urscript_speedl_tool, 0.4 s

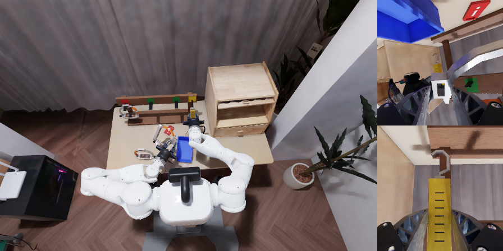R 12 1146 753, -3 34 94, -100 0 -3, 30. L -119 1155 541, 44 19 88, -87 -18 47, 26. Camera 1333, -1 87 50, 100 1 0

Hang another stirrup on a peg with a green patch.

speedl(in_tool([-0.007, -0.005, 0.021, 0.00, -0.02, 0.00]), a=5) # right
rq_move(255) # right
speedl(in_tool([0.000, 0.000, 0.000, 0.00, 0.00, 0.00]), a=5) # left
rq_move(255) # left
